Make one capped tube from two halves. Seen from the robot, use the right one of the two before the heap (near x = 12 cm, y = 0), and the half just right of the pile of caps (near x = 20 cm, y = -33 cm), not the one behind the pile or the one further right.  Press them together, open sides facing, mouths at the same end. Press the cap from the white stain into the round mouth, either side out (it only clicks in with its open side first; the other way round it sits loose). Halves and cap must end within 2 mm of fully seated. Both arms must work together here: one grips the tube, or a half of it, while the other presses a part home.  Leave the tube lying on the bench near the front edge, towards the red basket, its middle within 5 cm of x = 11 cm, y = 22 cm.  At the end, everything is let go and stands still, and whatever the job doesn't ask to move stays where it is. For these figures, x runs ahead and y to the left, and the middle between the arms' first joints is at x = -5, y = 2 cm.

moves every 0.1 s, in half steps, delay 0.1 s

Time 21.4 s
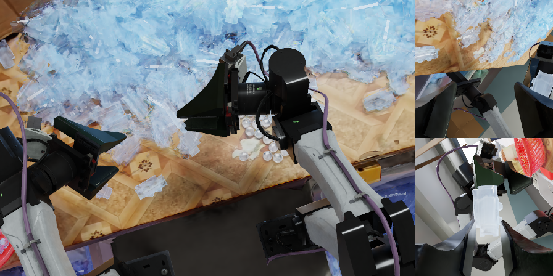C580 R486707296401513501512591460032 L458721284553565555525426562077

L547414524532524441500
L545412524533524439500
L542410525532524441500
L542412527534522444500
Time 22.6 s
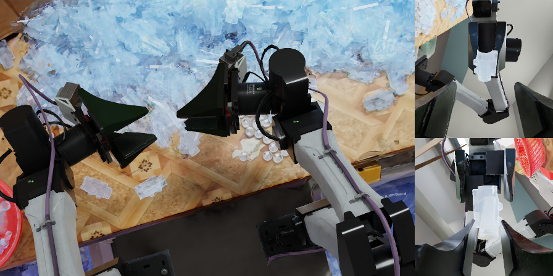C580 R486707296401513501512591460032 L473706294582516555492408539077

L521488505507508492500
L516490501504508493500
L516492503504506495500
L517494506503506497500
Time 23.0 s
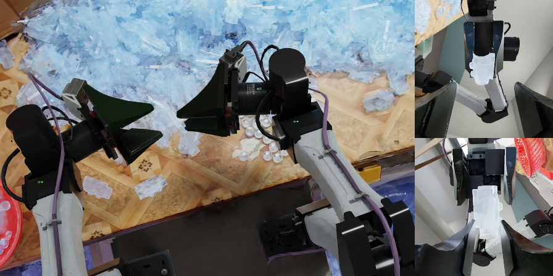C580 R486707296401513501512591460032 L475706295583514555490408538077

L516498503503506497500
L512500502501506496500
L506500502
L506500502
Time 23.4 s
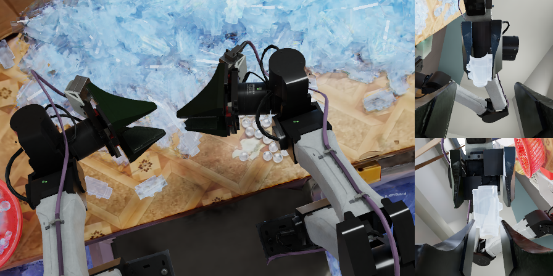C580 R486707296401513501512591460032 L476705295583513554490407537077

L506502502
L506504500
L506504500
L506504500
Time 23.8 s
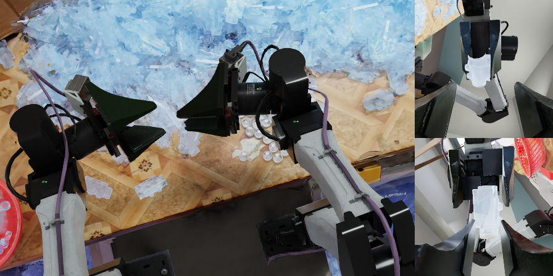C580 R486707296401513501512591460032 L476705295583512554490407536077

L506504500
L506504500
L506504500
L506504500
L504504499
L503502499
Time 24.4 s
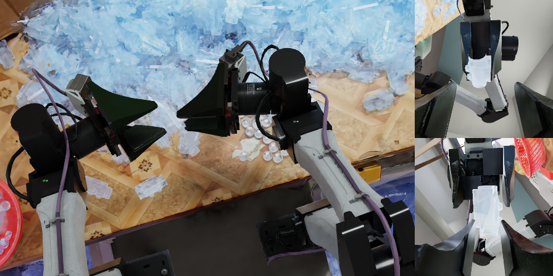C580 R486707296401513501512591460032 L476705295583512554490407537077

hold
L503500497
L503500497
L503500497
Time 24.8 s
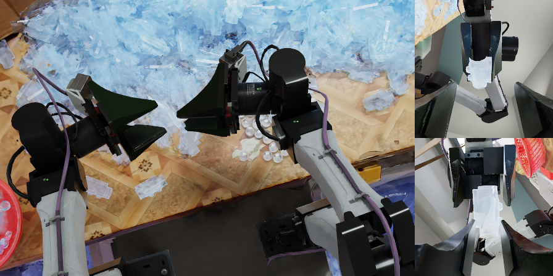C580 R486707296401513501512591460032 L476706296583512554490408537077

L501500496
L501500496
L501500496
L501500496
L501500496
L502500494
L502498494
L501498496
L501498496
L505500497
L507500498
L512502502
L513504506
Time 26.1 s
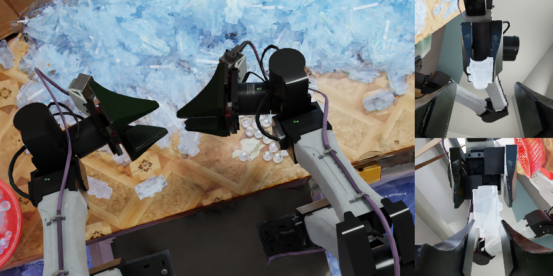C580 R486707296401513501512591460032 L477706296584512553490408537077

L515506511
L513506513
L508504513
L506504515501494503500
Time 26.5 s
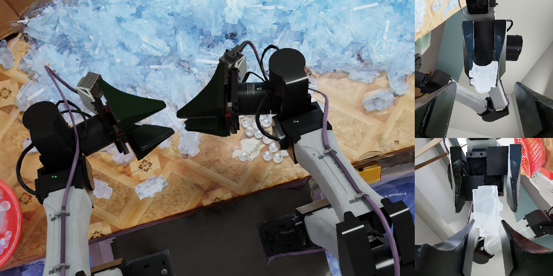C580 R486707296401513501512591460032 L480707296586511551490408538077

L507504517501494503500
L506506515
L506506515501496503493
L504504514501494503493
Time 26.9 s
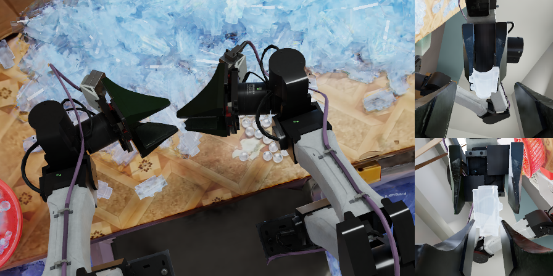C580 R486707296401513501512591460032 L482708297585512551490408538074

L502502511501496503488
L499502508501496503492
L497502508500496500495
L497502508
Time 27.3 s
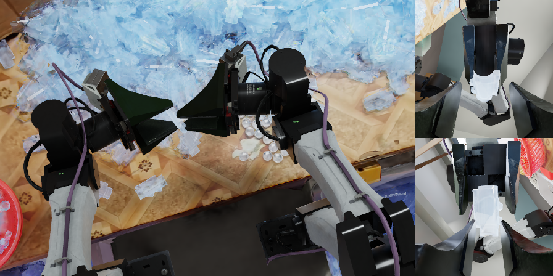C580 R486707296401513501512591460032 L482708298585512551490408537063

L497502508
L497500508
L497500508
L498502506
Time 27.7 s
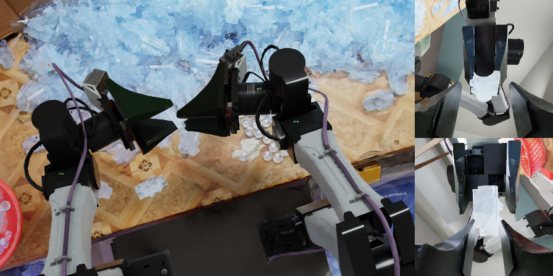C580 R486707296401513501512591460032 L482708298585511551490408538063

L498500506
L498502506
L498502506
L498502506
L498502506
L498502506
L498502506
L499500504
hold
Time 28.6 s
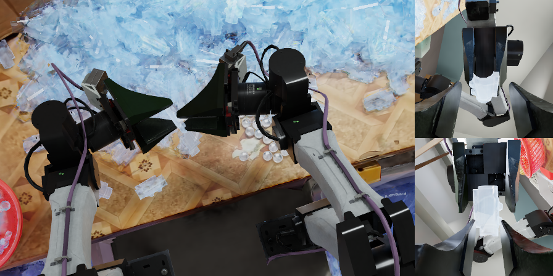C580 R486707296401513501512591460032 L482708298584512552490408537063

hold
hold
L499500502499500502494
L500500500499500502494
L500500500500500500487
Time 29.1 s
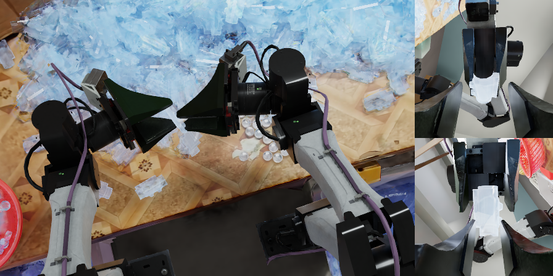C580 R486707296401513501512591460032 L482708298584512553490408537059

L500500500500500500487
L500500500500500500487
L500500500500500500487
L500500500500500500487
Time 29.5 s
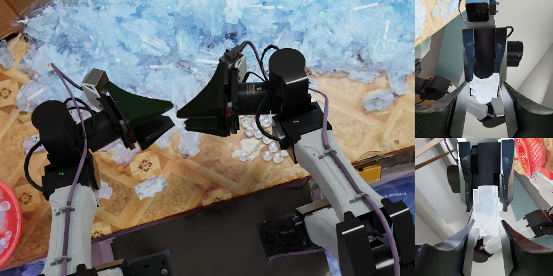C580 R486707296401513501512591460032 L482708299584512553490408537041

L500500500500500500487
L500500500500500500487
L500500500502500501487
L500500500500500500494
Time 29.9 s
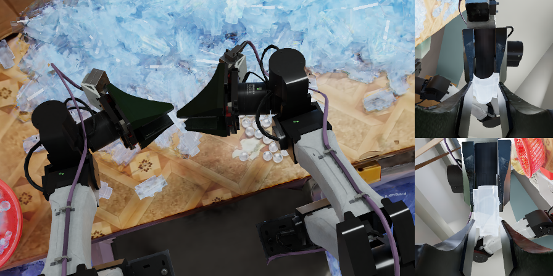C580 R486707296401513501512591460032 L482708299584512553490408537032

L500500500500500500494
L500500500502500501494
L500500500502500501504
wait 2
R500500500500500500525
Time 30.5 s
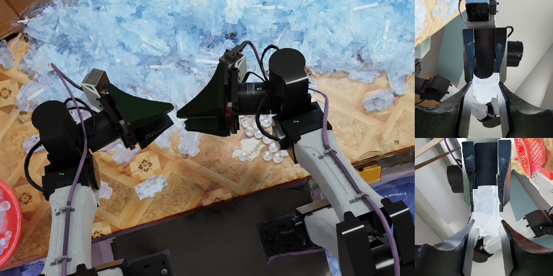C580 R486707296401513501512591460032 L482708299584512553490408537032

R500500500500500500525
R500502500500500500518
hold
hold
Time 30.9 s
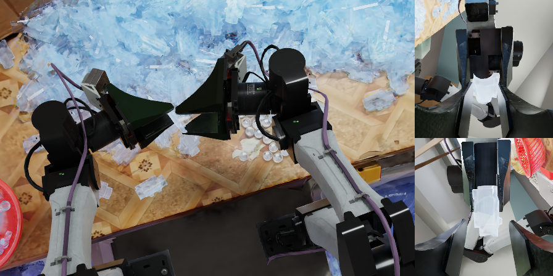C580 R486707296401513501512591460056 L482708299584512553490408537032

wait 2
R502502501 L494500498
R504502501 L491500495
R511502506 L480498489
R518504510 L473498480497500501500
R521506513502500501500 L461500472494500506500
R524510517503500499500 L457500464490502509500
R515518507508498494500 L458498461487502519500
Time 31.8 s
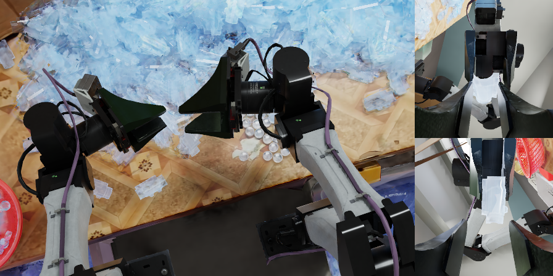C580 R488706297401512501510593464056 L476711298582517555491409541032

R504528499513496492500 L461506453481504525500
R491538489523496487500 L464520445473502529500
R481544481530494485500 L462538443464498532500
R472546478537496483500 L463548441457496534500
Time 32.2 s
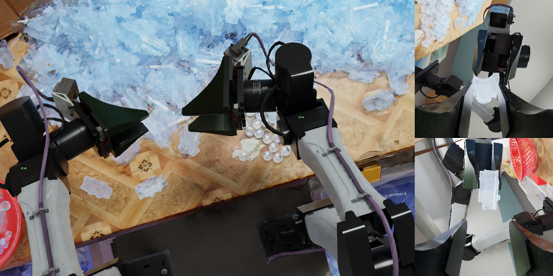C580 R488708296401514500513596474056 L469711295577530556503410544032

R468546476544498481500 L462548443454496535500
R469546479547500480500 L461542447456496536500
R471548480549502481500 L456538449458496537500
R470554482547502480500 L453536450457494538500
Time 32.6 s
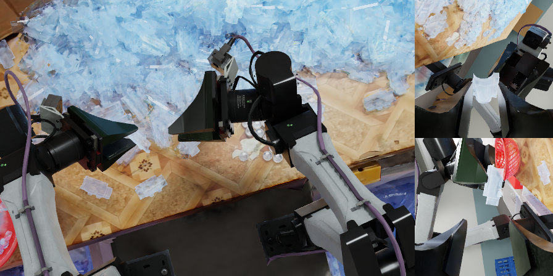C580 R481712290402520498520598502056 L462720289565557550519424562032

R472560482546504477500 L453534450457494538500
R475566481546504477500 L453534450457492538500
R477568482546504477500 L451534452458492537500
R476566483546504477500 L449532451458490537500
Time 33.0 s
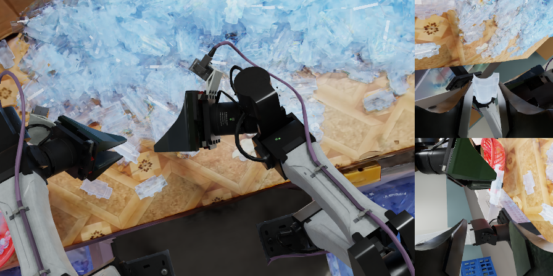C580 R475717285404526500525593527056 L455727285549577540530441575032

R477564486548506476500 L446530452457490538500
R477560488552506477500 L446530452457488538500
R479560489553506480500 L447530450456488538500
R479560493553506480500 L449530451456486538500
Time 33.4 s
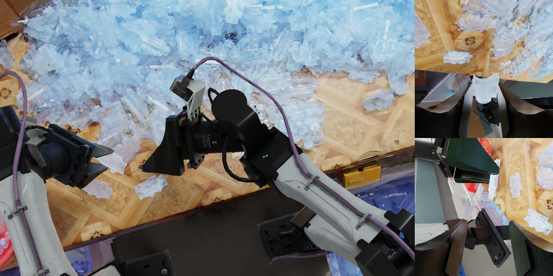C580 R470722279405532502529583547056 L448733281532590530537459583032

R478556497555508481500 L449528451456486538500
R475548500556508483500 L450528454457486538500
R473548504558508484500 L453528452457486538500
R475550506558508484500 L460534457462488531500
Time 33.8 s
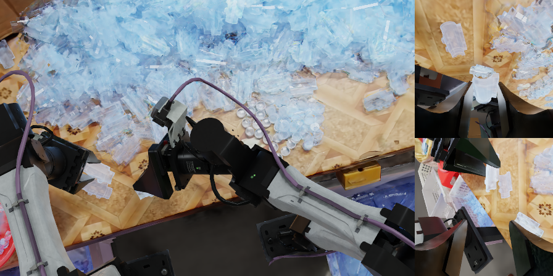C580 R465728272408539507533564569056 L440740276510599513538484591032

R475554506558508484500 L467540461468488525500
R475554506558508484500 L477544467477490518500
R474550508560508486500 L486548472484494511500
R473546510560508486500 L491536482489496507500
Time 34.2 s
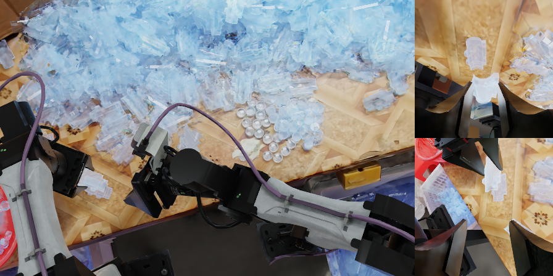C580 R459735267411543513533542585056 L436747272500600502536498593032

R473544510560508486500 L494526487492496504500
R473540512557508488500 L497512491493496502500
R470536513554508491500 L499504489494498500500
R469528523546510496500 L501502485494498500500
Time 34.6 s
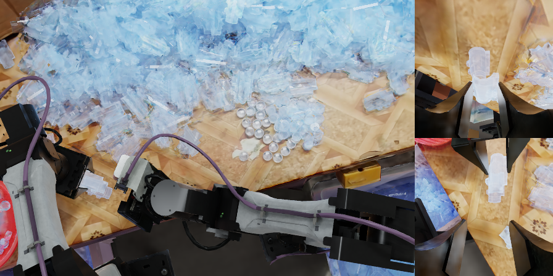C580 R456742264413546519531520593056 L436750273498600502535498594032

R467520529535510501500 L501500484492498499500
R466510531528512505500 L502500482492498499500
R467502529519510506500 L502498482492498499500
R469498523514510509500 L502498482492498499500
